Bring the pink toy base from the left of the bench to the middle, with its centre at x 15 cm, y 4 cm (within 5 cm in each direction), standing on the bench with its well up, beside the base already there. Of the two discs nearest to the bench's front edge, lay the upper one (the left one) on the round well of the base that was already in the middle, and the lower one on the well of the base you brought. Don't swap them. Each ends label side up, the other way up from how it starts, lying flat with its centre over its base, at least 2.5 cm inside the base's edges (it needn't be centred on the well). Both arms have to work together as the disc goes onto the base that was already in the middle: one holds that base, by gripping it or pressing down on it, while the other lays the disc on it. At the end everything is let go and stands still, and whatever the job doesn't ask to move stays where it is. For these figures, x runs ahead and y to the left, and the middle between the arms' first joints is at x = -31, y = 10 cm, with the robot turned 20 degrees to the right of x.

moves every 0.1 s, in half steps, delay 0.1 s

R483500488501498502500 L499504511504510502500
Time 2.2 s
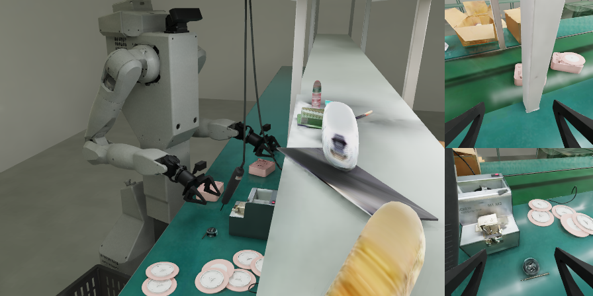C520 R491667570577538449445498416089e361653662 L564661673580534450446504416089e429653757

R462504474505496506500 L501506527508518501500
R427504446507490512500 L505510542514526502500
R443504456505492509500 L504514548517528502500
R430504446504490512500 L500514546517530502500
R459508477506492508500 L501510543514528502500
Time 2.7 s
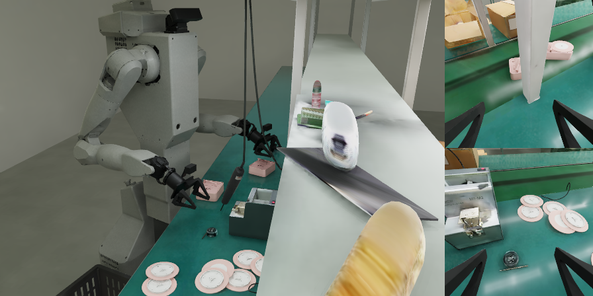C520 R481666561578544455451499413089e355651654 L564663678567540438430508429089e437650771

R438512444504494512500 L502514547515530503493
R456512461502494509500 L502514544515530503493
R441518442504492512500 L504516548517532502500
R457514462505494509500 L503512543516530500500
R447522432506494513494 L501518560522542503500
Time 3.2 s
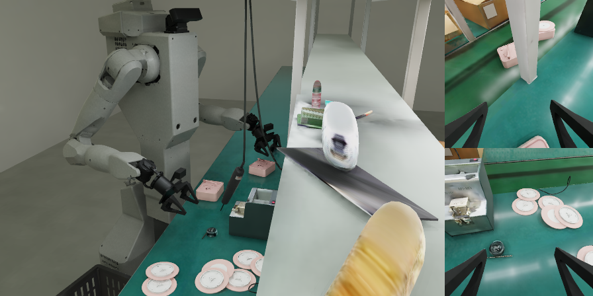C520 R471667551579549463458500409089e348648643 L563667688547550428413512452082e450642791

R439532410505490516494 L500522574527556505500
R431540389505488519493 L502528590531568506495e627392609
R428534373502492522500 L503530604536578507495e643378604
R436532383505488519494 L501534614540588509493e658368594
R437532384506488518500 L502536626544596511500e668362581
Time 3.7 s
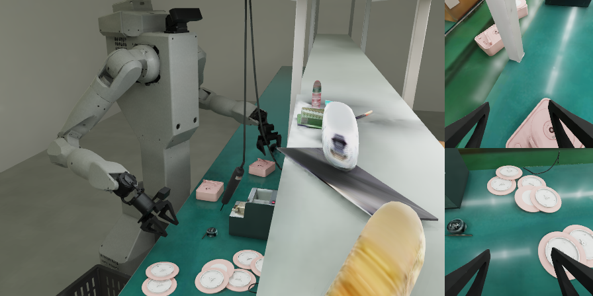C520 R456676529574562473466499406079e341642622 L562672699519562424402513486077e467628808

R432534381505490519493 L504536637547602511495e677358567
R429530375502490519495 L507536647551608510500e685354550
R447520404503492513500 L509532638547598508500e667370537
R464512432500496510500 L509526625543588509500e647384525
R486504473 L514516601533566507500e612410513
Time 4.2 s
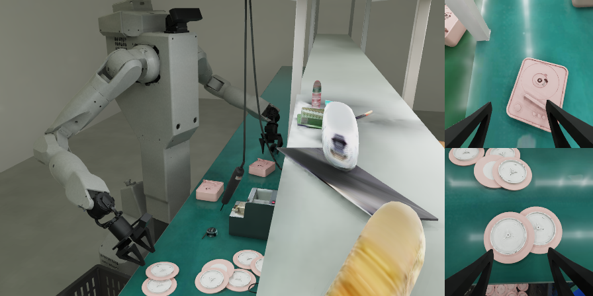C520 R441683502566572481474499403071e339632598 L560678714484575436405506531071e487613816

R495506497 L521502572524544501500e579436507
R494504502 L521496540513522497500e544462504
R495504504 L513494510503506498500
R494504502
R494504502
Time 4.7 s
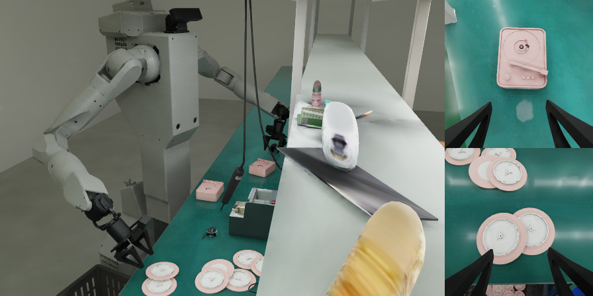C520 R441683500566573482475499403071e340631595 L563679726470583453415499553071e500602818

R496502501
hold
hold
hold
R514506504499500498491 L500514503500504500492
R526510507496500498491 L499528506500508500492
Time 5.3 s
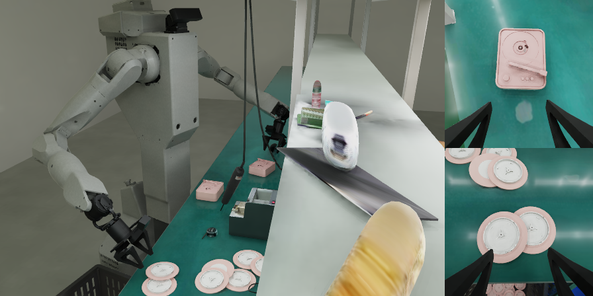C520 R441684501566573482475499403071e340631596 L563679726469582453415499553071e500602818

R554518514491500495477 L500552503500508500491
R575520517488498491482 L507566499500506497495
R580522518487498490476 L507560489
R572522514487500490486 L504546482
R544528504492502493492 L492522473499494498500
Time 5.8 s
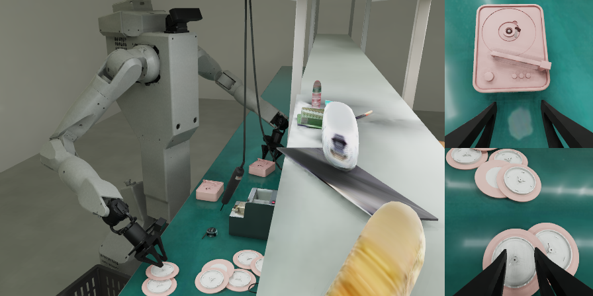C520 R455690505570568478476493403031e346637598 L560694726465582455419498558058e501607815

R518536501 L482504468497490500500
R496536495 L466500466500476500500
R488530497 L452500462500464500500
R489520499 L430504450498456501500
R486518498 L423508441498452504500
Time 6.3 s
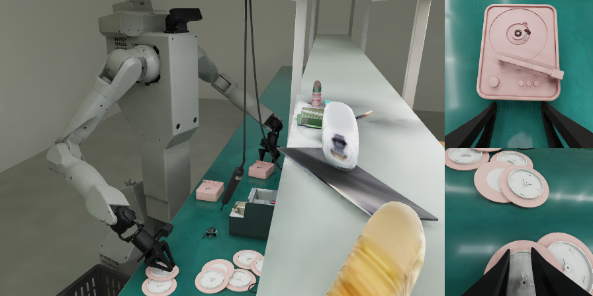C520 R459695506573564476476491403027e350641600 L556694717478583449409501541058e493612814

R481518502 L427506427498452504500
R477518506504502505500 L443502421497454502500
R464520516508502504500 L462496410497464500500
R456524525511502504500 L473494404497470500500
R446526532514502504500 L490490401497480500500
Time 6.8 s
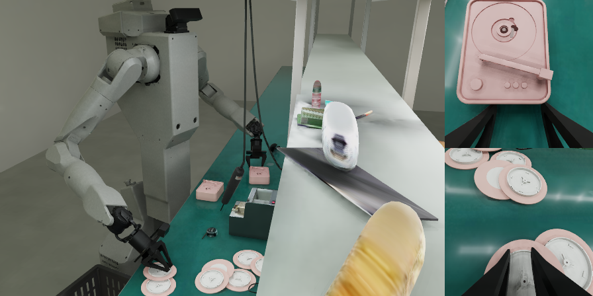C520 R456695506573564476476492403027e348640601 L541697700497583444400499504058e475625810

R444528539517500505500 L502488399496486498500
R444528539512500506500 L515488399498496497500
R446526535508502507500 L519488401498504497500
R457526529505502506500 L526488401498514497500
R467524523504502505500 L531490404498520497500
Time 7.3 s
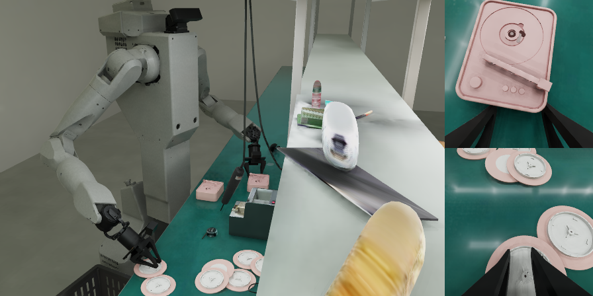C520 R447696512574565481476499403027e342638606 L539696677499582443400499499058e478638796

R480522516502500506500 L531492404499530498500e596522432
R484522512502500506500 L533492403500536497500e608516427
R487522510504500505500 L530490418499534496500e595510436
R489522509504500505500 L528490432499530496500e582504446
R489522509504502505500 L526490459499518496500e554500465
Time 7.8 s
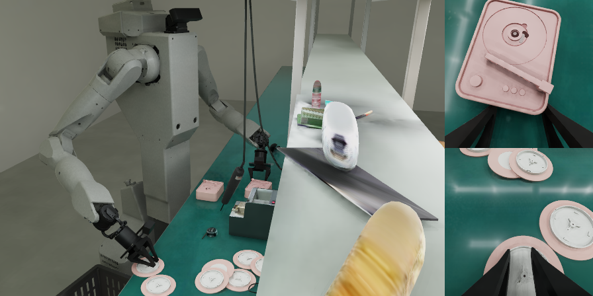C520 R445696514574565481476498403027e340637608 L541697661489582444401498516058e492642785

R489522509502502506500 L522490483500508497500
R486522508503502508500 L513496500
R487522510505500506500 L505502503
R489522509504500505500 L504502502
R486522508504500505500
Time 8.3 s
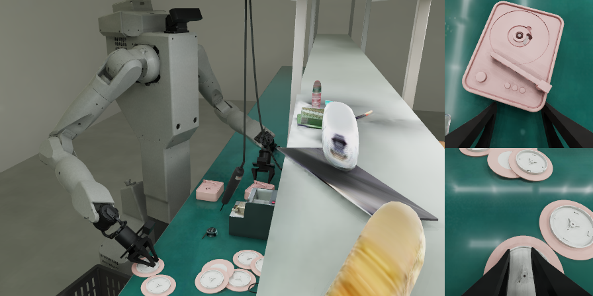C520 R445696514574565481476498403027e340637608 L544695655485582444403499525058e499642780

R487522510504500505500
R489522509504502505500
R479522512504502505500 L503496510
R470522514505500506500 L504492518
R471510512505500506500 L506458521
R481496508502502506500 L503426520
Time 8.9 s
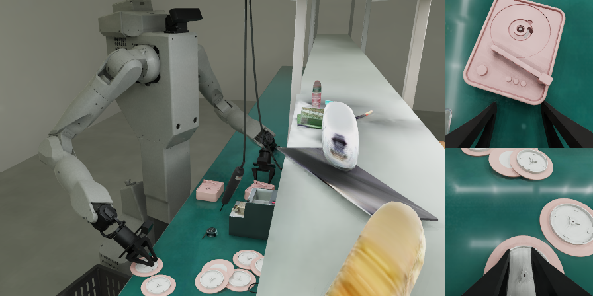C520 R443696514574565481476499403027e339637609 L545694658485582445403499525058e500641782

R481488508509510508500 L486412511497502500500
R482480506517518509500 L471420505496504498500
R475472507530534502500 L428454499494510502484
R473462511539544495500 L395486496492514506484
R471478518543548477500 L378502494491516507479
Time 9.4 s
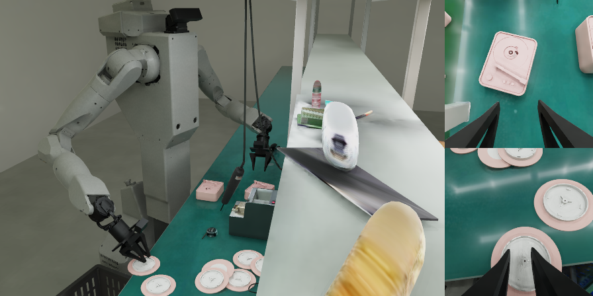C520 R437692516567572481460514409027e338638614 L538677659484581443404501529045e500637788

R472494522543548461500 L374502492489516506489
R466504524545554454505 L379498488488516504481
R461506525550560450505e562552611 L380498490489516506488
R460500524552564446506e572550614 L383498490489516506484
R457502526554564445500e588548614 L387496489490516503492
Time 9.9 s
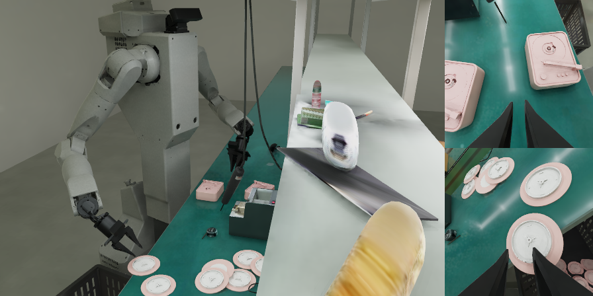C520 R430689519577559476440553440032e347647633 L509678658471575440409499542013e490637793

R457504529555564444500e599546613 L414496491492510503490
R457500529557566440500e584534607 L441496493494506502500
R461516528557562437505e575524591 L476496496
R464532528557556437505e569520578 L493496498
R475542523547542450500e549512553 L499496496
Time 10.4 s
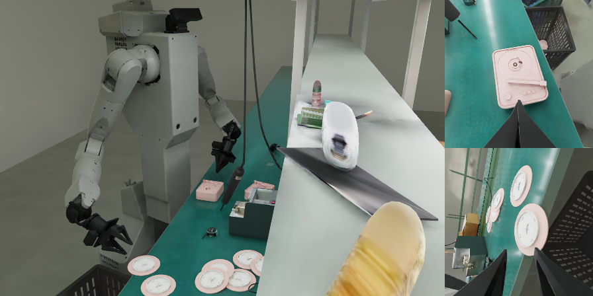C520 R421688523582539459453588490037e360654651 L493679657465572440413499549000e484637795

R485544517534530463500e528506532 L500496497
R493526508515514483500 L500496497
R498508501 L500496497
R501494494
R501494494
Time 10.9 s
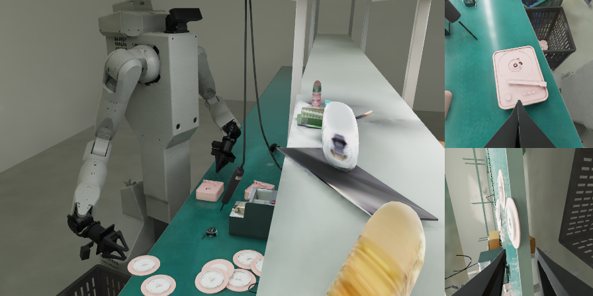C520 R418697527582531453473595516038e366655658 L493678657465571439413499549000e484637795

R499496496
R499496496
R499498496
R500498497
hold
hold
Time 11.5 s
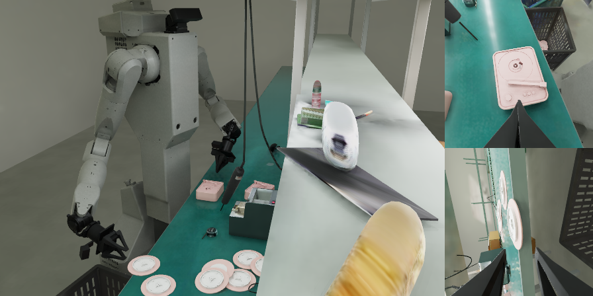C520 R418696526582531452473595516038e366655657 L492678657465571439413499549000e484638795

hold
R504506492493500485500 L498512494
R509510485484500470500 L496524488
R514524479481500466500e458492447 L493536485
R521530478481498466500e457490432 L497542487
R523516474487498480490 L501536494
R518508468495500497490 L503530500
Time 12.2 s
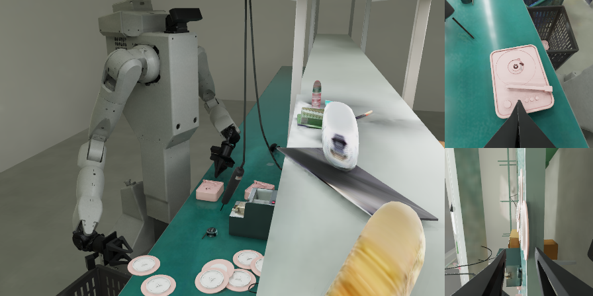C520 R423696523587502450499600502038e362655650 L491683654465571439413500549000e483640792

R524502479498500501489e480494468 L504526505
R531498488e472490471 L502528506
R515502496500496500474 L499522506
R487498490500502503476 L498518504
R493504501501500502490 L498514504
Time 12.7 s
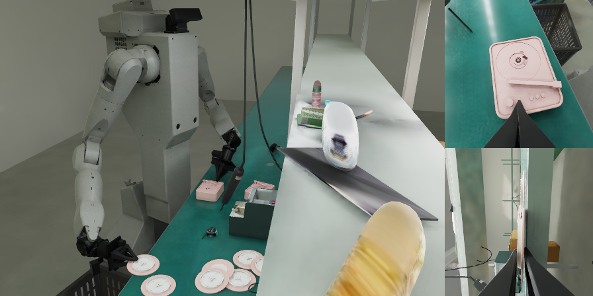C520 R428697518587499450501600499009e359654642 L493688654466571438413500549000e482640792

R498504504502500499493e483492495 L498512504
R501494504502500499493e475488497 L498512504
R502482506501498502493 L499512506
R505458509491498505493 L498512507
R515442516482496506493 L498512507
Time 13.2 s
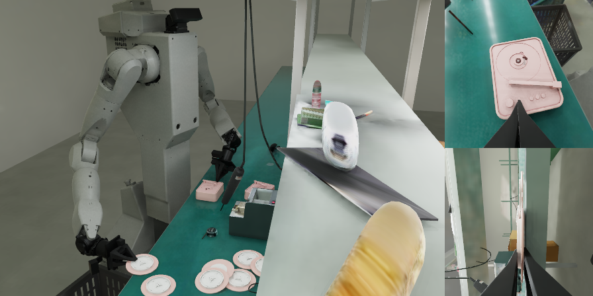C520 R428696518587500450500600500007e355652642 L493688653465570437413501549000e482640792

R528448542460488514493e456476509 L498510504
R535462561440484521493e448472505 L498510504
R538476574434478529493 L499510506
R534474570431480529493 L499510506
R536468571430480527493 L498510504
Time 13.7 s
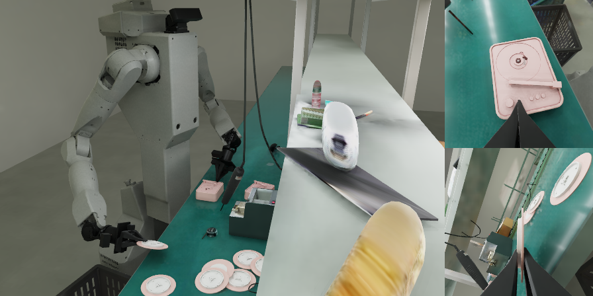C520 R435685530592496462486588456007e346647644 L493688653465570437413501549000e482640792

R539466569429480526493 L498510504
R541470575430478527493 L498510504
R540468573430478527493 L499510506
R537466573431478526493e475480517 L499510506
R537470573431478526493e482484522 L498510504
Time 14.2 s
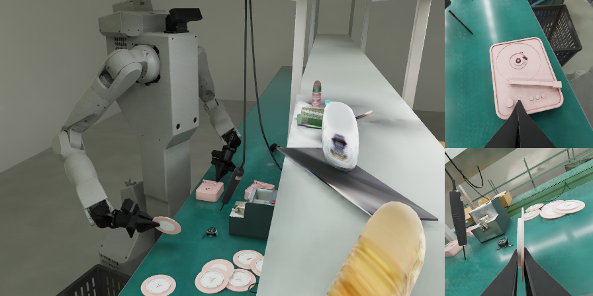C520 R445678548598502481482538409007e337641645 L493688653465570437413501549000e482640792

R539474579433476515493 L499510506
R537478583432472505493 L499510506
R533488591435462495493 L499510506
R528494590439458487493 L498510504
R528496590439454484493e524518499 L498510504
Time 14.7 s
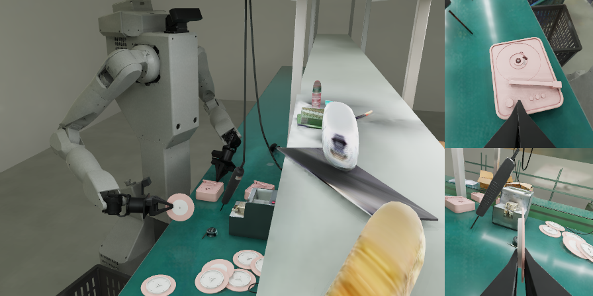C520 R454672568600503504505475403007e335639647 L493688653465570437413501549000e482640792

R530496586439456484493e532524502 L499510506
R536492584438458483493 L499510506
R535492590440456481493 L499510506
R533492591440454481493 L498510504
R529494605425442483493e397360207 L499510506
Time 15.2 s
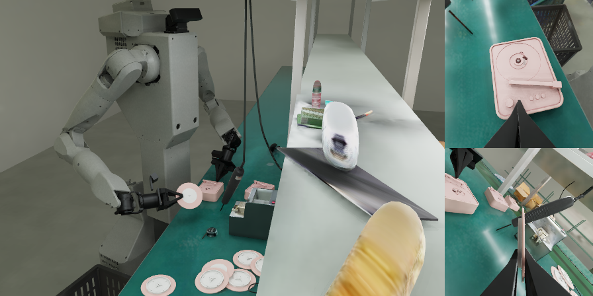C520 R462672587594502535527433431007e338642643 L493688653465570437413501549000e482640792

R525496635404426479493e421366209 L499510506
R531492672389410473493e449384232 L499510506
R533492700380398467493e476404259 L498510504
R530492713373390465493e500420276 L499510506
R529496711387394459493e519440301 L499510506
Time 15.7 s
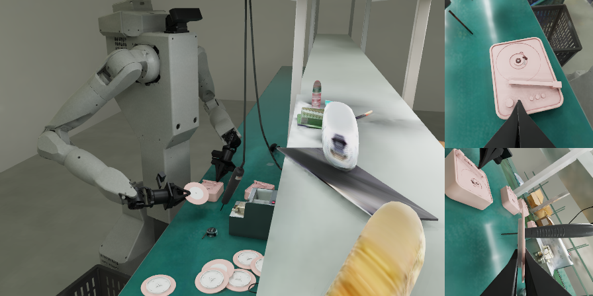C520 R468674597586515548536415462007e331634621 L493688653465570437413501549000e482640792

R526502704404402459493e536458329 L499510506
R516510676423418464493e539466352 L499510506
R510512642442434469493e541470374 L499510506
R502506593461454477493e531476407 L498510504
R498500537480476488493e518484445 L499510506
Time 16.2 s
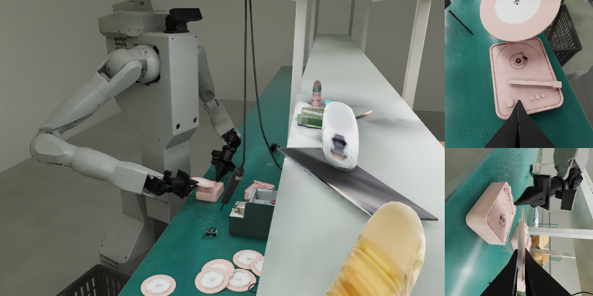C520 R473676626563529572524405517007e335629600 L493688653465570437413501549000e482640792

R503494498495496497493 L499510506
R502498496 L499510506
R498500504 L499510506
R497500505 L499510506
R497500505 L498510504
R498500504 L498510504
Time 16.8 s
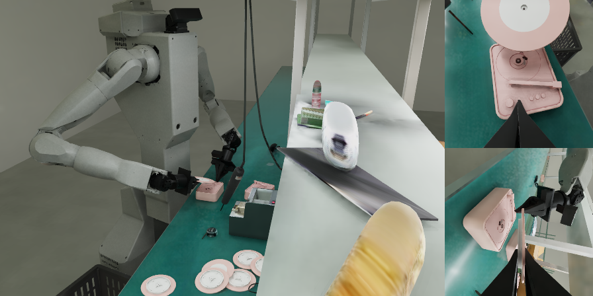C520 R473675627560532573519405525007e337627593 L493688653465570437413501549000e482640792

L499510506
L499510506
L499510506
R505510509 L499510506
R512520519 L498510504
R521530530e525508477 L498510504
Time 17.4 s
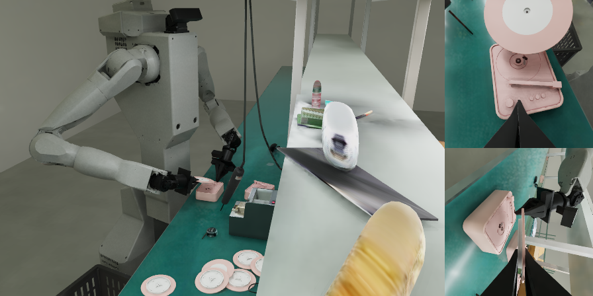C520 R473675628560531574519405524007e337627593 L493688653465570437413501549000e482640792

R529532531e535508467 L499510506
R521528511 L499510506
R521522494 L499510506
R512518499e519496472 L499510506
R505514503e517488464 L498510504
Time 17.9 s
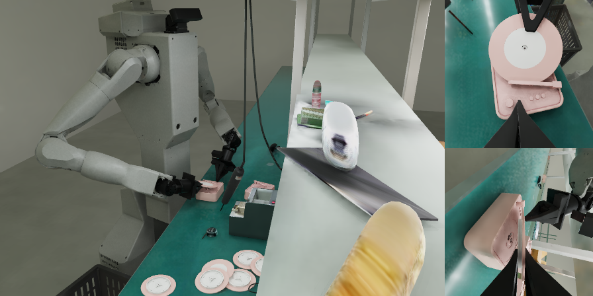C520 R477684635560531574520405524007e342630590 L493688653465570437413501549000e482640792

R498508494499498498514 L498510504
R504502476496500498512 L499510506
R502504486497500500526 L499510506
R499502493498500501516e509482470 L499510506
R498500494500500500524e510480464 L499510506
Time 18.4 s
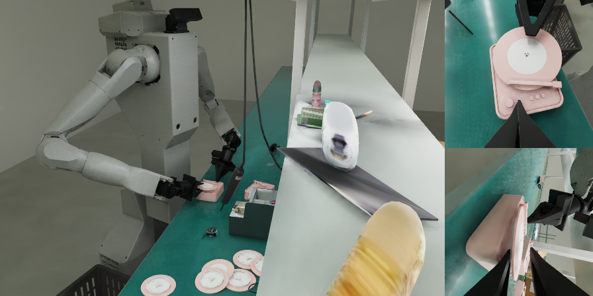C520 R477685635560529574519404522028e344628586 L493688653465570437413501549000e482640792

R496502488497498500517 L499510506
R499504483494500499517 L499510506
R496512488494500502509 L499510506
R497514490494500502506e503490485 L499510506
R496518488492500503500e503490485 L499510506
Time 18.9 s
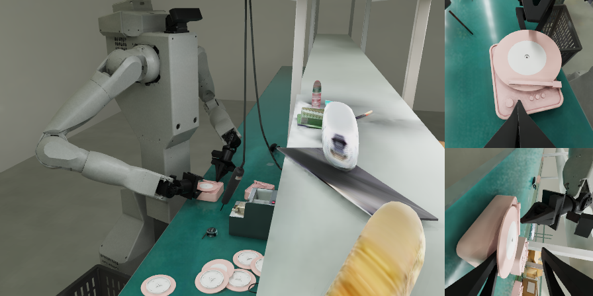C520 R478682635560526575517403520054e345626582 L493688653465570437413501549000e482640792

R483514475492500503500 L499510506
R476508463492500503500 L498510507
R478508469494500505500 L499510506
R488510481495500504500 L499510506
R496508495 L499510506
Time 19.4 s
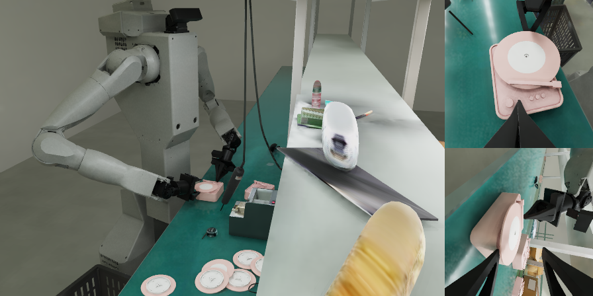C520 R475683631560529574519404522056e344621578 L493688653465570437413501549000e482640792

L499510506
L499510506
L499510506
L499510506
L499510506
R495496491 L499510506
R489492483500502503500 L499510506
R478468456507516515500 L501500507
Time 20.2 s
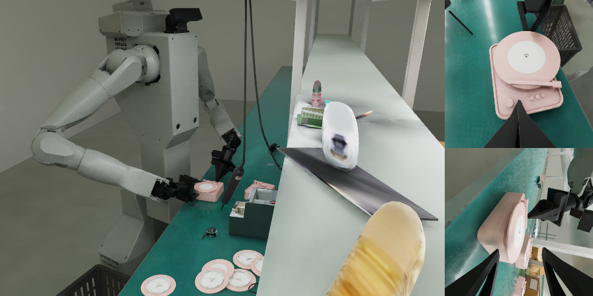C520 R474684630560530574519405523056e343619577 L493688653465570437413501549000e482640792

R468444434511528527500 L500490510
R457450417518536529500 L503466513
R453470417521540530500e472374438 L506442513
R462488446515528522500e485408456 L506454508
R462498436518532519500e491412459 L520458510
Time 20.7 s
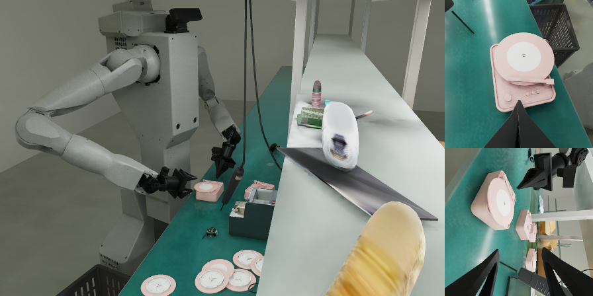C520 R469673613573533560539408502056e337601568 L493684656466571439412500548000e483639794

R476496450514524512500 L519474508
R470502439517530515500 L530464515500498500500
R477504457513522513500 L519472511
R471502437515532516500 L543470519497496500500
R466500415523544520500 L570472531497494500500
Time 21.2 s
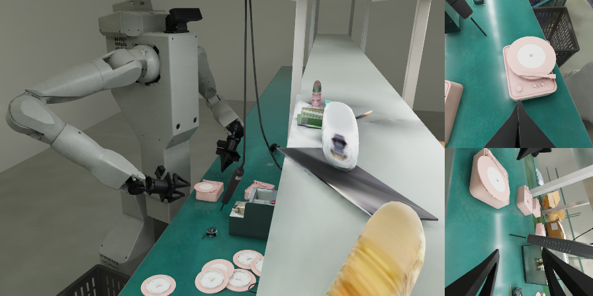C520 R464672601582533546546414479056e336586561 L498678658467571438412500547000e486636796

R460498391530558525500 L591474545500492500500
R452502385531558529500e566368432 L596480547500492500500
R452498375535562528500e571372439 L593478544500492500500
R449498364536568530500e575372446 L590480546500490500500
R455496349535568528500e571382457 L590478543500492500500
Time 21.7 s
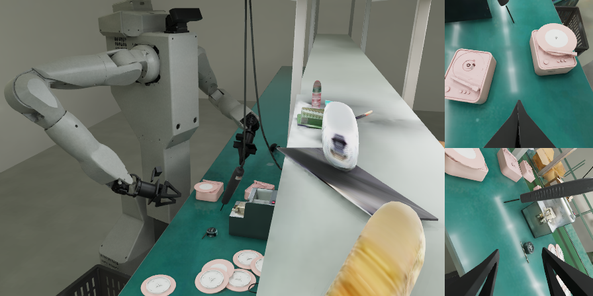C520 R456673579590540519543432441056e345564551 L522672668473571435408499538000e491629801

R457494345535566528500e564392468 L587480543498492501500
R460498346534558524500e551412478 L566484529
R465502349532552521500e537432486 L545486521499496498500
R470508348528544516500 L515490506
R474512357527536512500 L501492502
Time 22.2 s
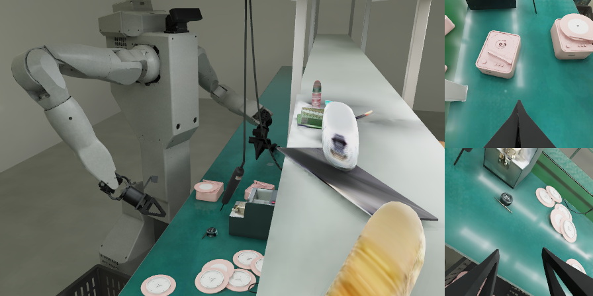C520 R447674549582556492518461410056e355546545 L540670677477572434405499532000e495625804

R478514365523530510500 L498490497
R478516372523530507500 L496490495
R479516374523530507495 L496490495
R477520373525530509495 L498490497
R475520375525530509500 L499492498
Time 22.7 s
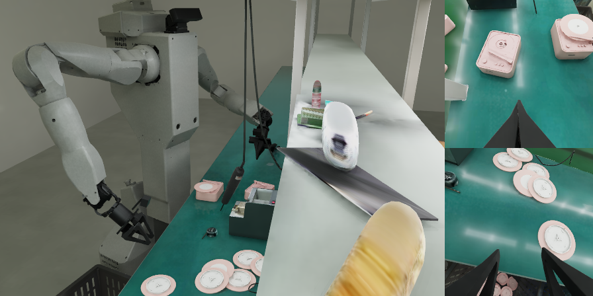C520 R441678517573567486495485401053e355546545 L540670677477572434405499532000e494625804

R476520376523530507500 L499494498
R481516408517524505500
R483514440511518504500
R488512479507508502500
R495506494e488516507
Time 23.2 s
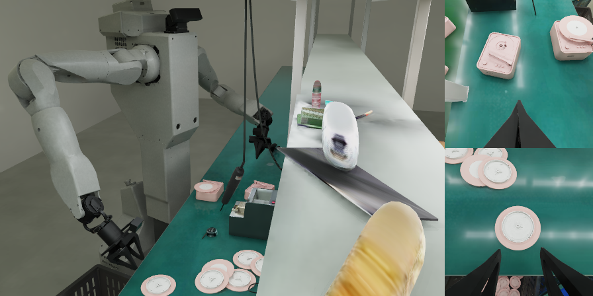C520 R437681493566573482476498403051e350556547 L540669676477571434405499532000e494625804

hold
R504496499
R508492497
R504496499
hold
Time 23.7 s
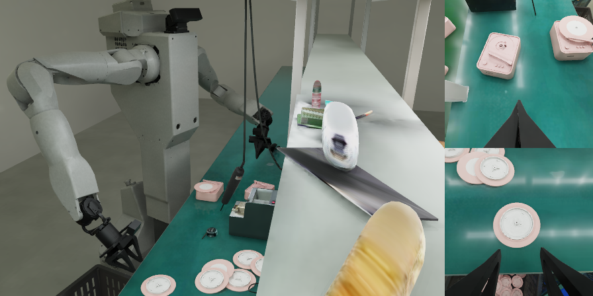C520 R436683493566573482474500403051e348559548 L540669676477571434405499532000e495625804

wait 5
R516506495500500500494
R534512491500500497494
R539516492499500493488
R523530497502502496491
R525528496503504498495
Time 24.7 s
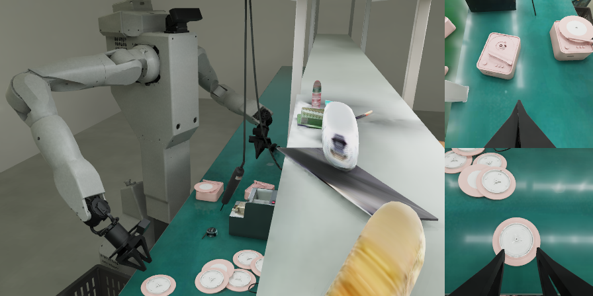C520 R443681491568571483477498403041e345567550 L540669676477571434405499532000e495625804

R535522490501504494500
R550510483498502491500
R539506487499502496500
R537510489499502496492
R537512486499502496492
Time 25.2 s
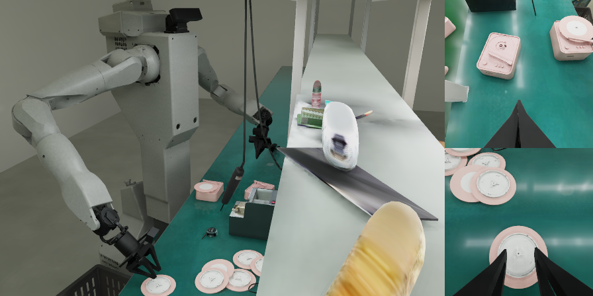C520 R451687490569570483476500403034e344590558 L540669676477571434405499532000e495625804

R546520481501502494500
R547520491
R534526491
R518534494499502496500
R500540497
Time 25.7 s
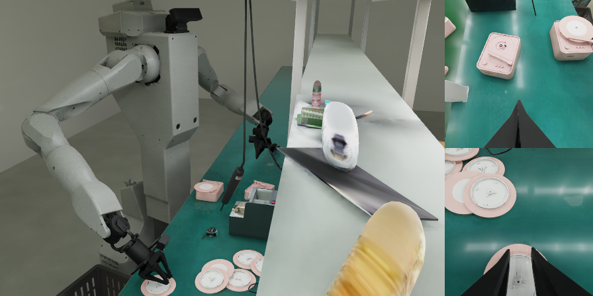C520 R459692487571568483476501403028e349603560 L540669676477571434405499532000e495625804

R490536500
R489528506
R488522504
R483518511
R478516515
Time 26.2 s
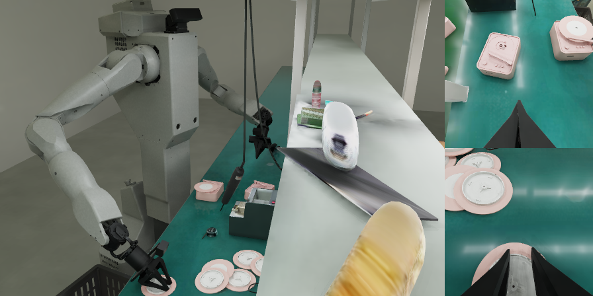C520 R459696486573566482476500403028e350606561 L540669676477571434405499532000e495625804

R461516525
R446518535
R434520542502498506500e457466511
R429520543501500507500e457464511
R429520543502500506500
